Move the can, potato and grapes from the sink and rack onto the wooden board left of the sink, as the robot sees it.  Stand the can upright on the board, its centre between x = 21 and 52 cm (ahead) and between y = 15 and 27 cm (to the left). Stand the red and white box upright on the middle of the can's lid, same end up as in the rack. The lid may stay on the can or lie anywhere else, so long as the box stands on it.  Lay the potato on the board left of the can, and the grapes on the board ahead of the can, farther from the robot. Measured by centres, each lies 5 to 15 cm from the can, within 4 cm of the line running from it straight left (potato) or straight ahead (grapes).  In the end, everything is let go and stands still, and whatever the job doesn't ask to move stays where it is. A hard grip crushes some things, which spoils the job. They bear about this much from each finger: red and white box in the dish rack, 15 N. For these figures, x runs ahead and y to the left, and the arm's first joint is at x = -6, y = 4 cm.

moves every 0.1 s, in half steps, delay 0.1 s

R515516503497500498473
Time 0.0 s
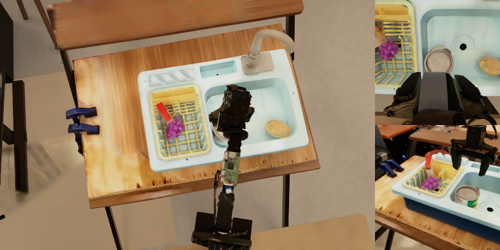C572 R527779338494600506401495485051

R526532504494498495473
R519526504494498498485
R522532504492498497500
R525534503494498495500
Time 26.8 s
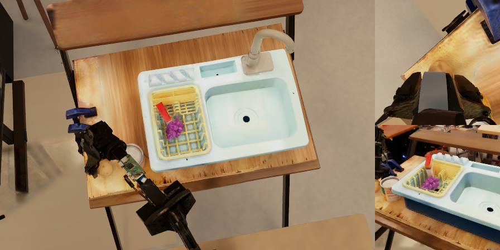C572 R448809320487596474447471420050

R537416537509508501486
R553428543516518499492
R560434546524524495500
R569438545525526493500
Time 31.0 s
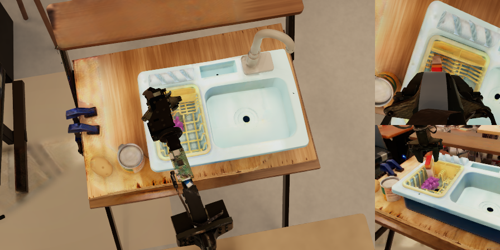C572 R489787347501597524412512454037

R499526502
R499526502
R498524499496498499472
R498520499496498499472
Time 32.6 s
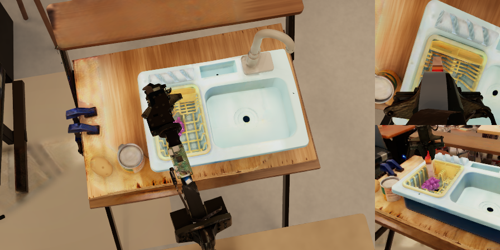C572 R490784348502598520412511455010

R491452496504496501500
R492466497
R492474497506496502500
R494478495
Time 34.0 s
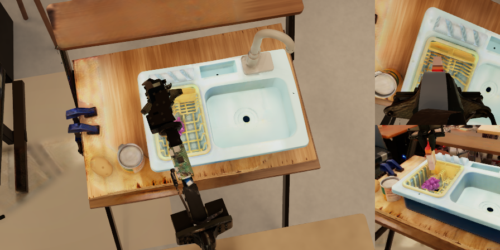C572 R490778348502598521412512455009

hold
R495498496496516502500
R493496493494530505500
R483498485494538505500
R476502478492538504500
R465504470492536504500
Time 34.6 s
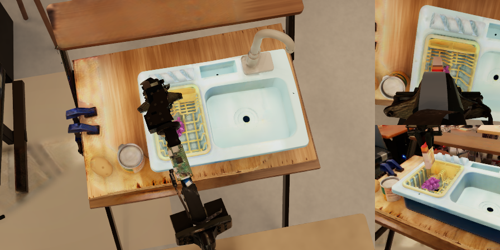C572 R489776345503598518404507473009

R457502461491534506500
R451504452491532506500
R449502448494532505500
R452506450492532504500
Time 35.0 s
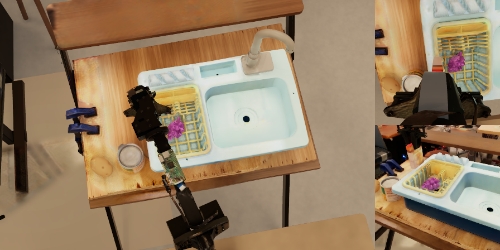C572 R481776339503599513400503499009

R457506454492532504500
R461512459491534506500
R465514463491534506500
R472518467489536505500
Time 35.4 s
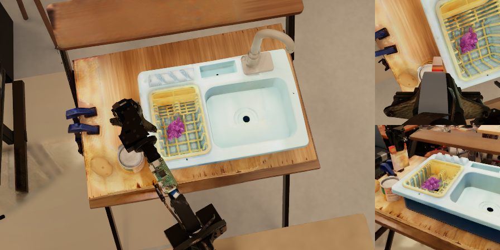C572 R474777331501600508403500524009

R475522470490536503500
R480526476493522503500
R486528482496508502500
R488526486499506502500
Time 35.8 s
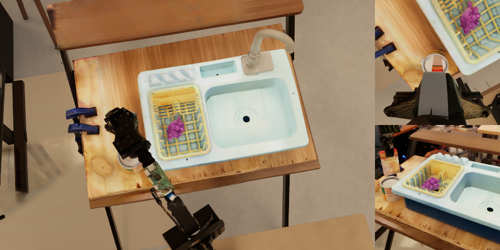C572 R471781326501600502409500542009

R490522490499506502500
R492516494
R494516495
R497518498
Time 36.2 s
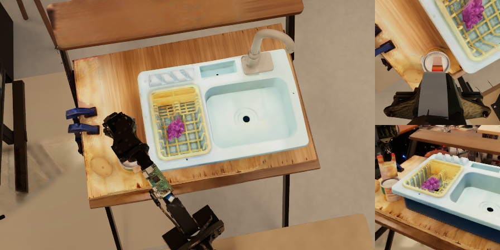C572 R469783324501600501410500544009

R497520498
R497522498
R497518498
R497512498
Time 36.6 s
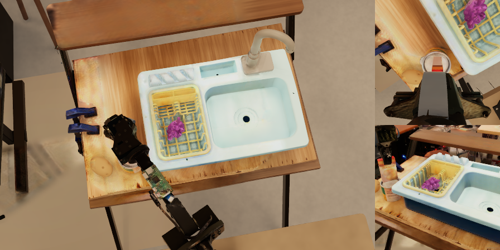C572 R469786324501600501410500543009

R496508499
R497508500
R498508499
R497506498
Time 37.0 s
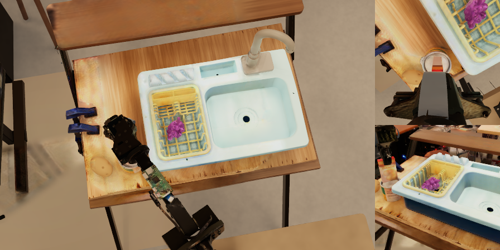C572 R469786324500600502410499544009

R498506499
R498504499
hold
hold
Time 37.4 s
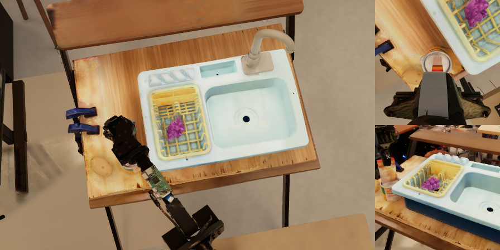C572 R469787324500600501410499544009

hold
R500506503502500497500
R502512504505500496500
R503512502505498496500
R504512501
R503514502
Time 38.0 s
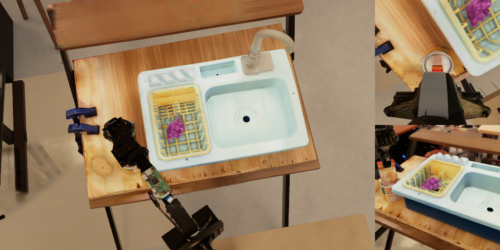C572 R468788324500600503411498545009

R504514501
R504506501
hold
hold
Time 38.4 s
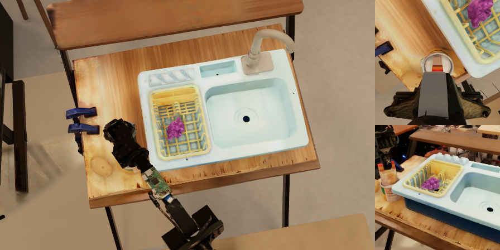C572 R468790324500600504410498544009

hold
hold
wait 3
R502500501501500498525
R502502501500500497525
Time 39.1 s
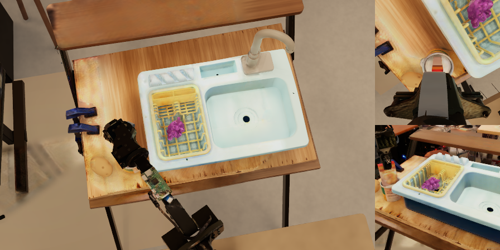C572 R469790324501600504410499544014

R499500502500500500515
hold
hold
hold
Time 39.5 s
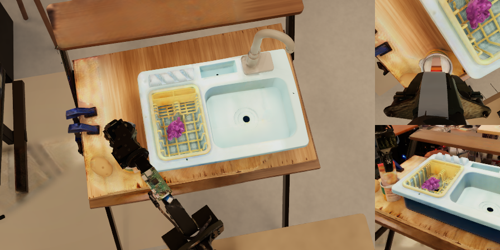C572 R469790324501600504410499544034

hold
R500478500
R500458500
R503450502499508502517
R505454504499514502517
R527470517500520503510
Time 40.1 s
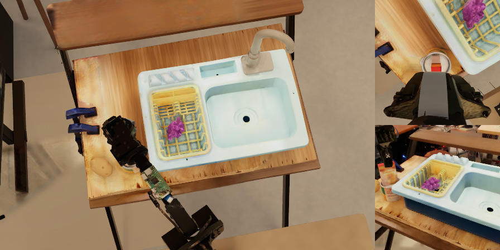C572 R469785324502600503411501547045

R550486529499524504500
R566496535500526503500
R577502541500526503500
R575506540499524504500
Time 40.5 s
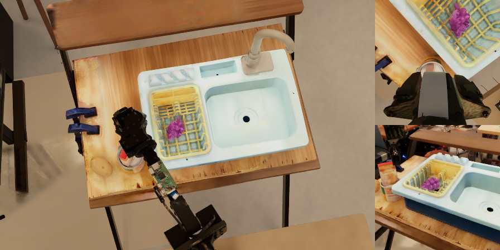C572 R476784328503600502418501557050

R573512538498522503500
R571516539500522503500
R561518535500520503500
R546520526498516503500
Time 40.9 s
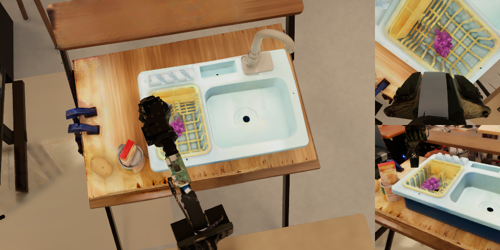C572 R488784334502600503427499568050

R535524520498516503500
R529524518498516503500
R525524516498514503500
R522522511498514503500
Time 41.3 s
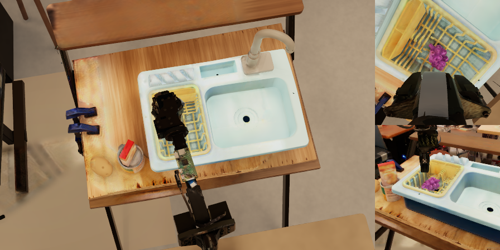C572 R494788337501600502432499573050

R517520510499512502500
R513514507497508500500
R509516504497508500500
R508522503496508502500
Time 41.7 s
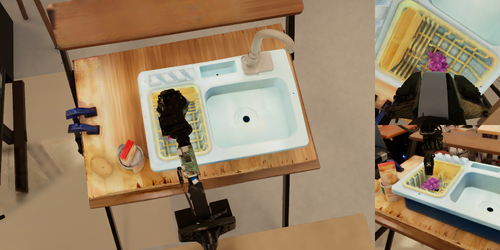C572 R496790339500600503436498577050

R506524502498508503500
R507524500496508502500
R506520499497506500500
R504512501
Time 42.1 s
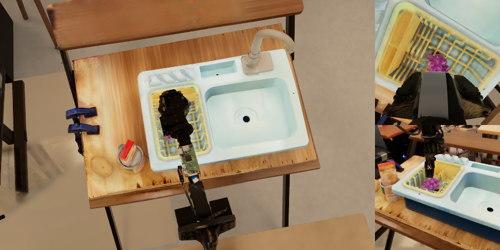C572 R496792340500600503439497579050

R506510499
R506508499
R506508499
R503508500
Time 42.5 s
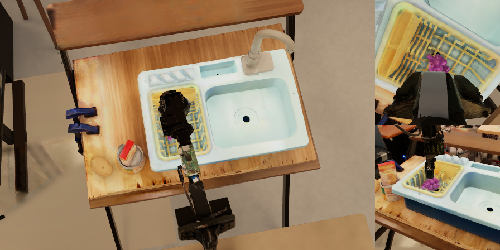C572 R496792340500600503439497580050

R503506500
R503504500
hold
hold
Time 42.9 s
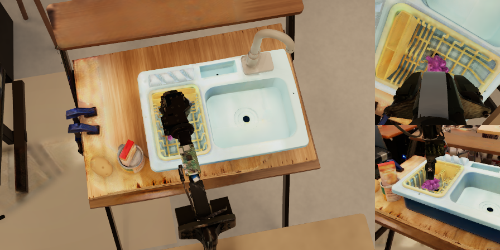C572 R497793340499600502440498580050

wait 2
R498516499
R497534498500498500500
R498540496
R500536497
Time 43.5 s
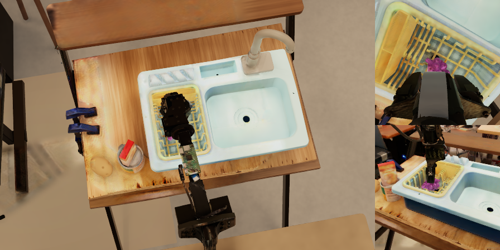C572 R497797340499600503440497580050

R498532499
R498532499
R498522499
R498512499
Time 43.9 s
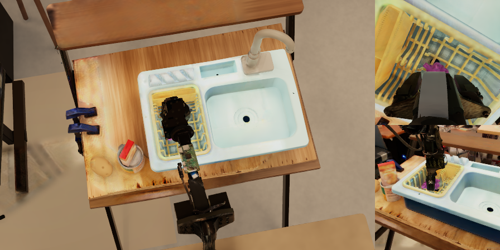C572 R497803340499600503440498580050

R500508500
R498506499
R498504499500498500460
R500502500500498500460
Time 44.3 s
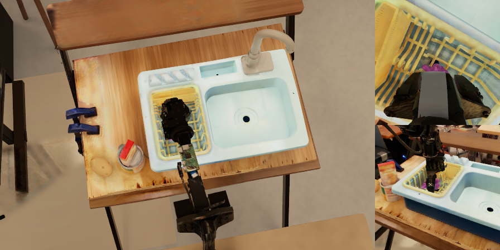C572 R497805340499600502440498580045

R498500499500498500460
R498500499500498500460
R498502499499498502460
R500482500
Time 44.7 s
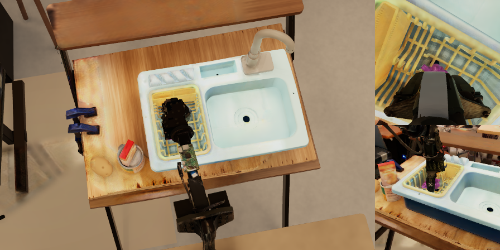C572 R497805340499600502440498580041

R500464500
R496442502
R492424504
R492430504507498500490
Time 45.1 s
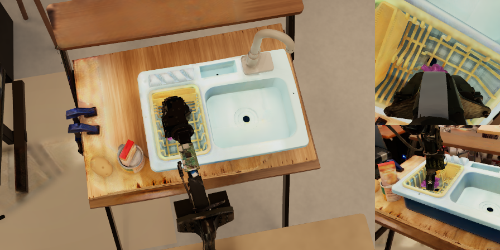C572 R497802339499600498441501580041

R493438503509498501490
R494456501507498500490
R496468502507498500490
R497476500
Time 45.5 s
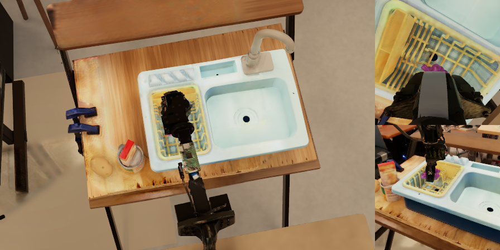C572 R497796339499600499441500580041

R499476502
R499476502
R499476502
R498482499
R500490500
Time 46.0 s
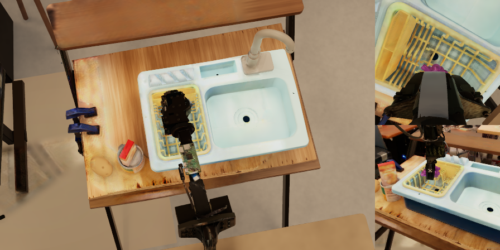C572 R497794340499600501441498580041

R498496499
hold
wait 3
R483486503500490500490
R469472505498478499490
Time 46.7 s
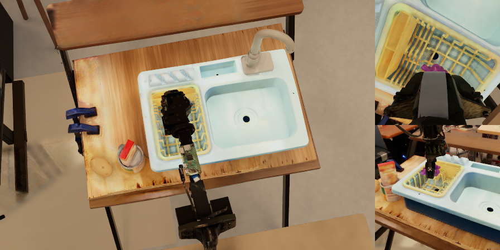C572 R497792340499600502441498580041

R447476508500476500490
R430490508498478499490
R421502507497480498490
R417516509495482496490
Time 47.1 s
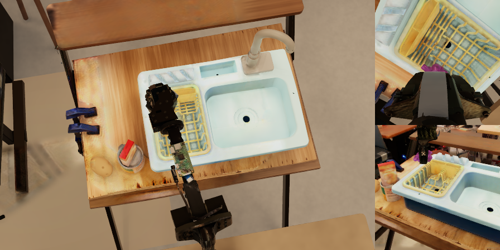C572 R487784341497600505431494572041

R420530509494478495490
R423538508494474495490
R429554506494476495490
R435566505494478495490
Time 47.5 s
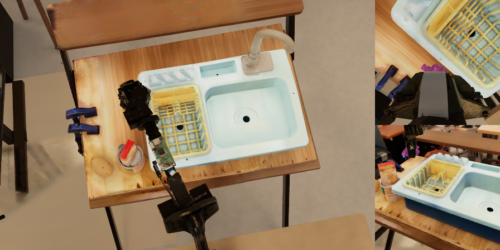C572 R473785343497600504422495563041

R449578505494486495490
R459586505495492496490
R472590504497496498490
R483586500495498496490
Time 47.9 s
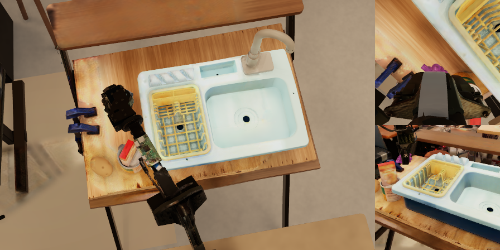C572 R464795345497600503417495556041

R492570497494500495490
R495564496494500495490
R500558497
R501554496
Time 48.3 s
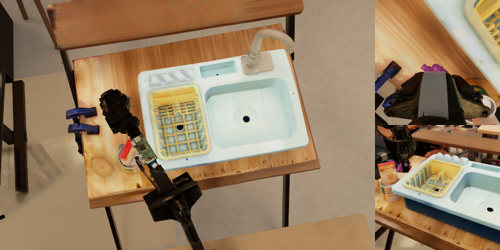C572 R462803345497600503417496555041

R501548496
R501542496
R501542496
R501540496
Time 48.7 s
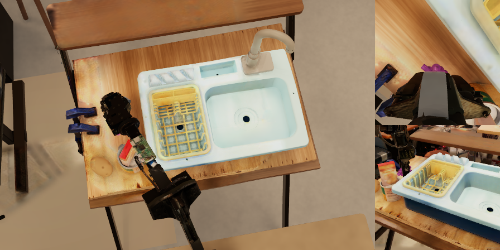C572 R462808345497600503417496555041

R501542496
R501540496
R502534497
R504530495
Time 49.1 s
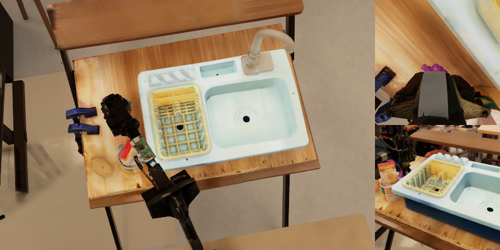C572 R462810346497600503417496555041

R504526495
R502526497
R502524497
R502524497
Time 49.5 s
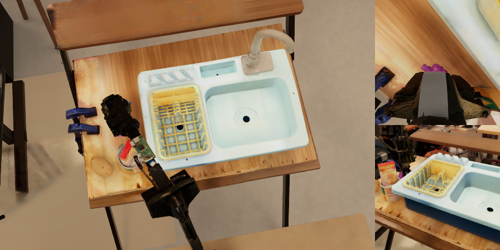C572 R462811345497600502417496555041

R502520497
R501512498
R501504498
hold
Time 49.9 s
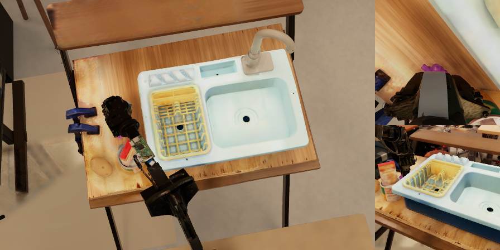C572 R462814345498600501417498555041

hold
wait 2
R500500500500500500514
R500500500500500500511
R500500500500500500510
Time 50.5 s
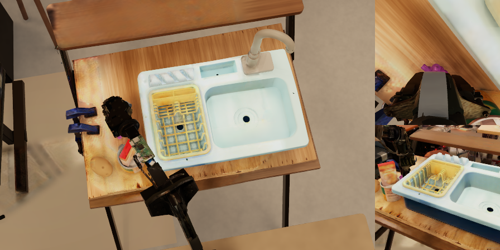C572 R462814345498600501417498555045

hold
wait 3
R500480500
R498460499
R500440500
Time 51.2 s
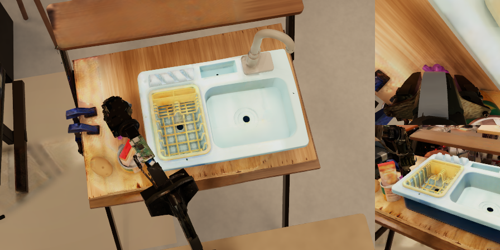C572 R463814345499600500417499555050

R500426503
R508414503506500502500
R515410503508500503500
R526414502505500504500
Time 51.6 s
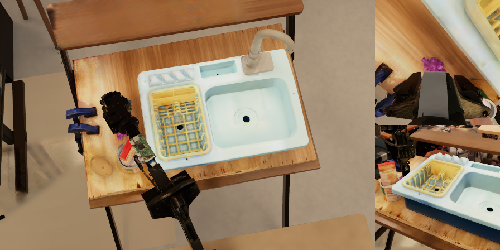C572 R463805344501600498417502556050

R536418501505500504500
R546424498505500504500
R553426502505500504500
R559428501504502505500
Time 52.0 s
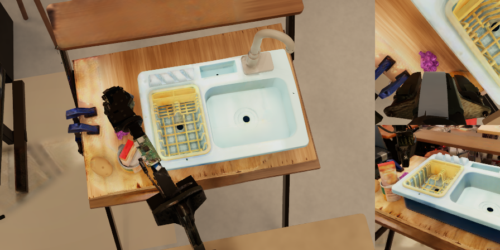C572 R467793343500600499416500554050

R562432500504504505500
R552442500505504504500
R543452499
R527468497
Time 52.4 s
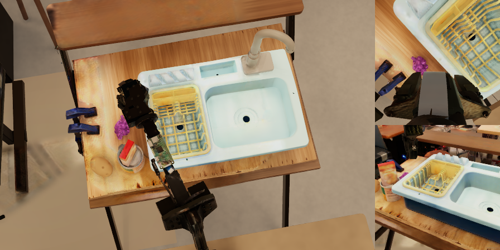C572 R476784343499600501416499555050

R517478497
R511482498
R510486497
R510486497
R511484498
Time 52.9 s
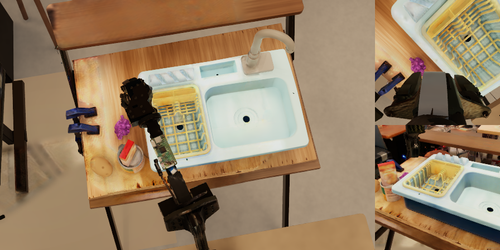C572 R477783343499600502417498555050

R508488499
R506494499
hold
hold
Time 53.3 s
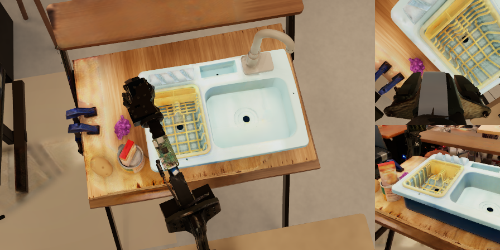C572 R479781343499600502417498555050

hold
hold
hold
hold
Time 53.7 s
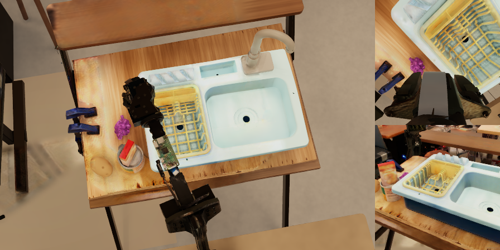C572 R479781343499600502417498555050

hold
hold
hold
hold
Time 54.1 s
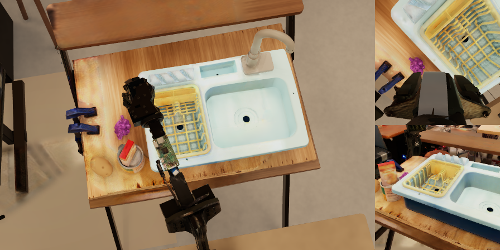C572 R479781343499600502416498555050

hold
hold
hold
hold
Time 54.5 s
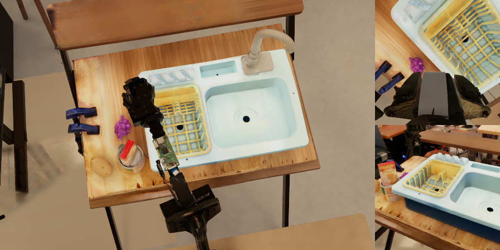C572 R479781343499600502416498555050

done
